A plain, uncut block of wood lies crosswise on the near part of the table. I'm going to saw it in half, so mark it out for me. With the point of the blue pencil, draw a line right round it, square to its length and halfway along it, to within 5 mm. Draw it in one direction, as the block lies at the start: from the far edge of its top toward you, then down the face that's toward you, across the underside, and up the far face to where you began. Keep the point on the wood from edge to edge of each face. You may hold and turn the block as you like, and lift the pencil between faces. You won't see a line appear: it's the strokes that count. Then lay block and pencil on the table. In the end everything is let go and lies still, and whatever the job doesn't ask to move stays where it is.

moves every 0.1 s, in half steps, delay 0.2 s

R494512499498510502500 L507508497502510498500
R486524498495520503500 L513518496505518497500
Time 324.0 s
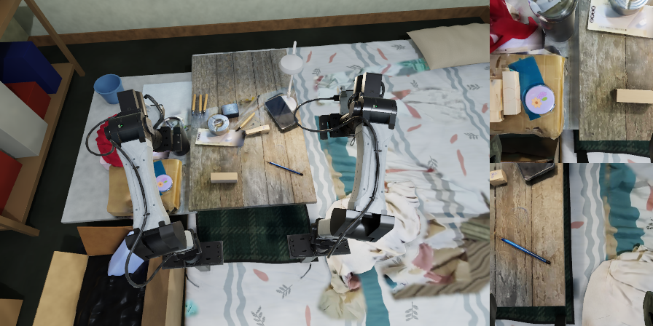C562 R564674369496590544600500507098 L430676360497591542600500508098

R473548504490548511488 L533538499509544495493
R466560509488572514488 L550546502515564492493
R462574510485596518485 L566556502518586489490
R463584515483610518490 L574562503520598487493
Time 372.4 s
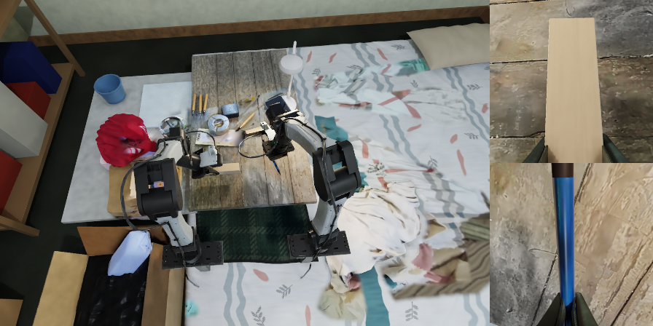C562 R520733377485599503591512539008 L465735366564576509506507400031

R534564477490508484493 L501540480499506494490
R526548478491504491493 L507528481497504491490
R522540475491502493493 L506516485497502491490
R520536475489502492493 L506516485497502491490
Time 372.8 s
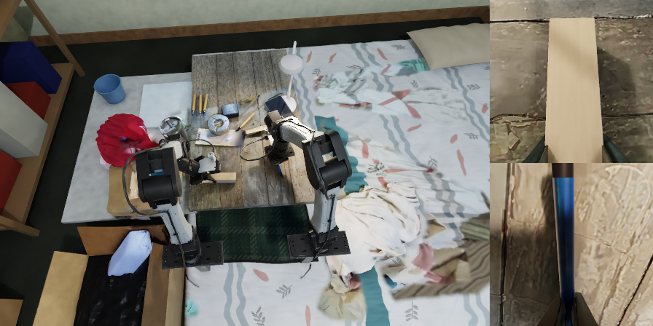C562 R524745380497600502595503530008 L463745364562579501503500400031

R513524478491500495493 L507510491499500492490
R507514481492496497493 L510502498501502492490
R507512483494496497493 L509502495
R507512483494496497493 L507502495
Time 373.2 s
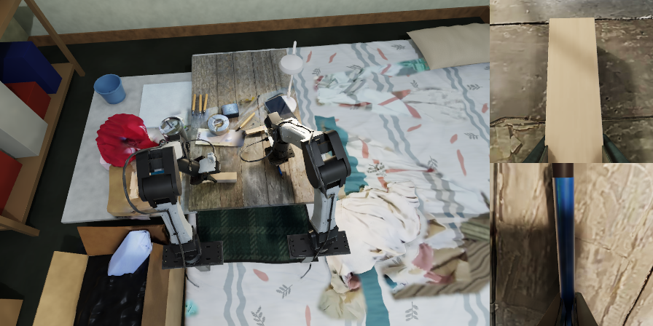C562 R525747379498600501596502529008 L463746364563577502502501400031

R507512483494496497493 L507502495
R509512483494496497493 L507502495
R509512483494498497493 L505502495
R507512483494498497493 L505502495
R507512483494498497493 L507502495
R507512483494498497493 L507502495
R509512483494498497493 L505502495
R509512483494498497493 L505502495
R506510485494498497493 L507502495
R506510487494498497493 L507502495
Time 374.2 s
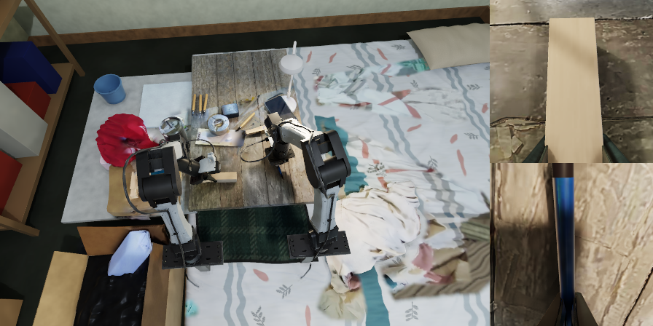C562 R525747379498600501596502529008 L463746364563577502502501400031

R506510487 L507502495
R506510487 L505502495
R506510487 L505502495
R506510487 L505502495
R506510489 L507502495
R505508491 L507502495
R505506495 L507502495
R503506494 L505502495
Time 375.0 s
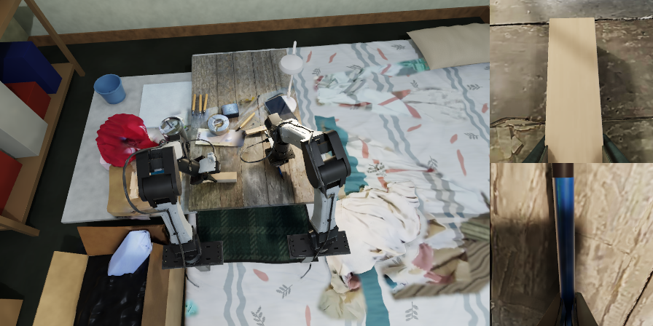C562 R525748378498600500596502529008 L463746364563577502502501400031

R503504494 L505502495
R503504494 L505502495
R503504496 L505500495
R503504496 L505500495
